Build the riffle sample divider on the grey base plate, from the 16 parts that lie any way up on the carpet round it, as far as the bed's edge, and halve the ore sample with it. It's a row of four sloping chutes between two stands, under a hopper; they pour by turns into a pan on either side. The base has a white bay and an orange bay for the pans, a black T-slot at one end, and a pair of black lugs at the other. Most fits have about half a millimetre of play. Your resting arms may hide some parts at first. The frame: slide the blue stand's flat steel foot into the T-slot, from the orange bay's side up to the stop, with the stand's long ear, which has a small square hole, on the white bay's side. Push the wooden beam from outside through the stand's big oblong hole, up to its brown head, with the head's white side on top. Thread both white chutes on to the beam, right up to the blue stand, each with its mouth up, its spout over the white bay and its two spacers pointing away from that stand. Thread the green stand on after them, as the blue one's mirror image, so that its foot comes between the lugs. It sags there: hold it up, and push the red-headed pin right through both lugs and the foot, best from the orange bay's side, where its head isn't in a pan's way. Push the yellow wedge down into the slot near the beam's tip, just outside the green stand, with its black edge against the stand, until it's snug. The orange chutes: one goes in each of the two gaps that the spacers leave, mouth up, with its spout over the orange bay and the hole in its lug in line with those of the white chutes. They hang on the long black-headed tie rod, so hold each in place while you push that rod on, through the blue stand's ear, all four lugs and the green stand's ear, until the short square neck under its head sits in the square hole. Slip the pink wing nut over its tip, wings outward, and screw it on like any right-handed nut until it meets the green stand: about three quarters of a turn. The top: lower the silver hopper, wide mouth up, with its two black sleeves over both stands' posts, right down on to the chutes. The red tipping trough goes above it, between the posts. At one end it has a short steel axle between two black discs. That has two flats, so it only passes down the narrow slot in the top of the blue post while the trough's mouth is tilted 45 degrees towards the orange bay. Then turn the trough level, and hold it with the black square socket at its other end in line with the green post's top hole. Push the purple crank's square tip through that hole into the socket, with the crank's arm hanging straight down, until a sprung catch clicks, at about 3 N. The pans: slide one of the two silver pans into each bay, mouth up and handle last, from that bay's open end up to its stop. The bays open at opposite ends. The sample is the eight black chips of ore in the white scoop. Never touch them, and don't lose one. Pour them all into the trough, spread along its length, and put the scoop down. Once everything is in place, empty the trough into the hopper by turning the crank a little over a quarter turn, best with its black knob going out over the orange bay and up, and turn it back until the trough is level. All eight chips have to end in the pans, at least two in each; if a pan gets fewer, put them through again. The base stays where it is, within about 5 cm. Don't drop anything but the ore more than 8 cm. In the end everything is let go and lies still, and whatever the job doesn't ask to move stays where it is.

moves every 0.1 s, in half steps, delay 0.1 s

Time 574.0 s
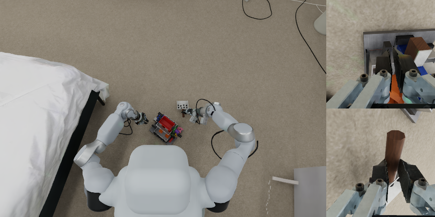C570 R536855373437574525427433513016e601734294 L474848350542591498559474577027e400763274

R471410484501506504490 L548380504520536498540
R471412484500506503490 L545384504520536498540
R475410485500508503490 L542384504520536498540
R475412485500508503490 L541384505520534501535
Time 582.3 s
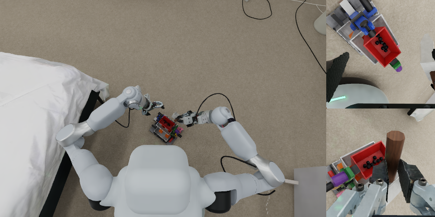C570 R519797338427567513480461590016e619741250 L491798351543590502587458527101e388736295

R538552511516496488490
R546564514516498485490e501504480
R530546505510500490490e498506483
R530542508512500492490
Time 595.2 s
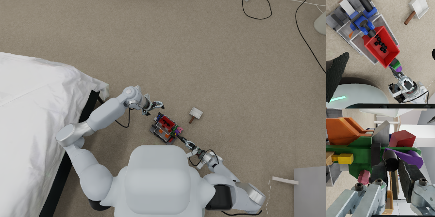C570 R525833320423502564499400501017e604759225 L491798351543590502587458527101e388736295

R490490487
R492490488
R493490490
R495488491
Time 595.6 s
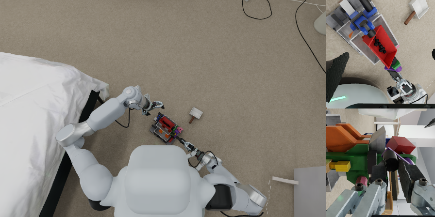C570 R523832318423501563499400501017e605758223 L491798351543590502587458527101e388736295

R495488491
R496488493
R496488493
R497486494
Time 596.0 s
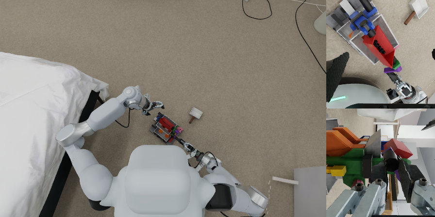C570 R522830317423501563499400501017e606756222 L491798351543590502587458527101e388736295

R497486494
R497486494
R499486496
R500484497
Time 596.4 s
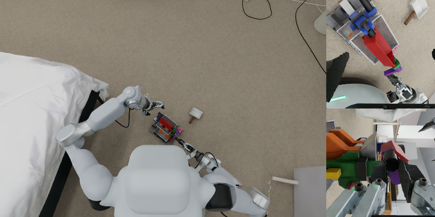C570 R521827316423501563499400501017e607755221 L491798351543590502587458527101e388736295

R500484497
R500484497
R501484499
R501486499
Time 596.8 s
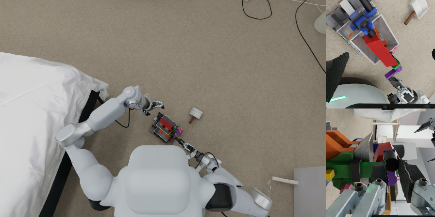C570 R521824316423501563499400501017e609753220 L491798351543590502587458527101e388736295

R503486500
R503486500
R504486502
R503490500
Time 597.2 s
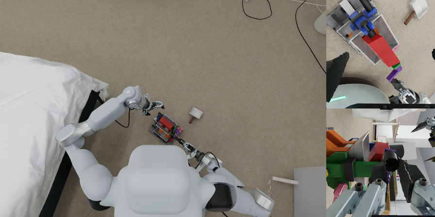C570 R521822316423501563499400501017e610751219 L491798351543590502587458527101e388736295

R503496500
hold
hold
hold
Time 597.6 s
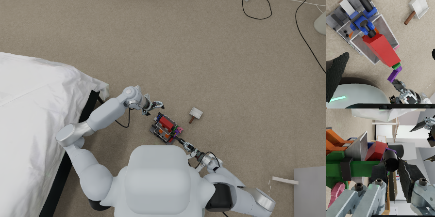C570 R521821316423501563499400501017e610751219 L491798351543590502587458527101e388736295

hold
hold
hold
hold
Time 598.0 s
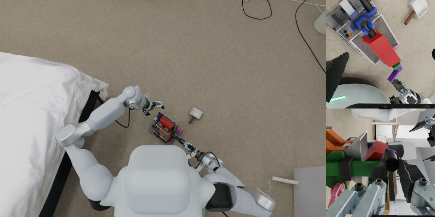C570 R521821316423501563499400501017e610751219 L491798351543590502587458527101e388736295

hold
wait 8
R499512499
R497524497
R497534500
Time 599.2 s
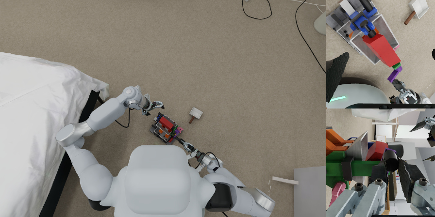C570 R521823315423501564499400500017e609752219 L491798351543590502587458527101e388736295

R500534503
R505532509
R508532512
R512530516
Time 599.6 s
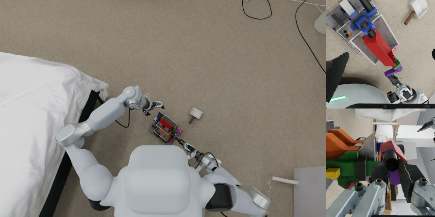C570 R522829316423501564499400500017e606756221 L491798351543590502587458527101e388736295

R512526519
R508516512
R508512512
R507510513
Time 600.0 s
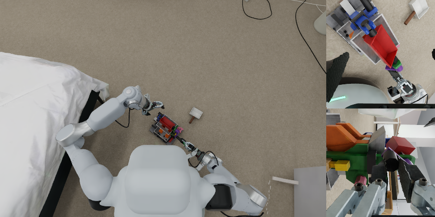C570 R524832319423501564499400501017e604758224 L491798351543590502587458527101e388736295

R509510516
R504506510
R504504510
R505504511
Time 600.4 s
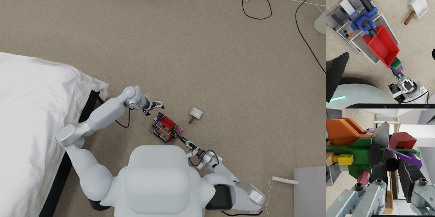C570 R526834321423501564499400501017e604759225 L491798351543590502587458527101e388736295

R507502513
R507502513
R504502510
R501502507
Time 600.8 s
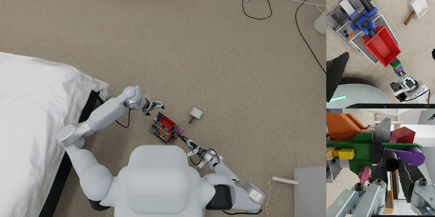C570 R527834323423502564499400501017e604759226 L491798351543590502587458527101e388736295

R499500501
hold
hold
R497500500501500501518
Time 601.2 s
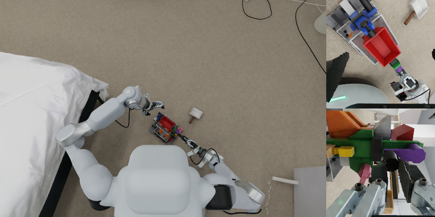C570 R528834323423501564499400501017e604759227 L491798351543590502587458527101e388736295

R499500501501500501518
R499502501500500500514
hold
hold
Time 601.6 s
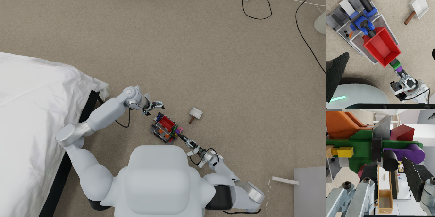C570 R527834323423501564499400500033e604759227 L491798351543590502587458527101e388736294

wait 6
R523500481 L503514486511510506500
R545500463 L505528470522518512500
R549484464486504500540 L514536451525522512500
R537460478473508501540 L514536451525522512500
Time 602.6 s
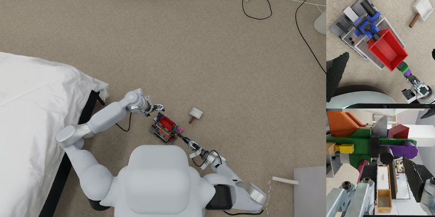C570 R534834318424504565499400505044e608754224 L492803348537592511591461513101e387737293

R509430495469508505540 L513534452525524512500
R490422504467508506538 L514534454525524512500e492504488
R481420509467508506527 L513536452525522512500e493504490
R483426514467508506515 L511536451525522512500
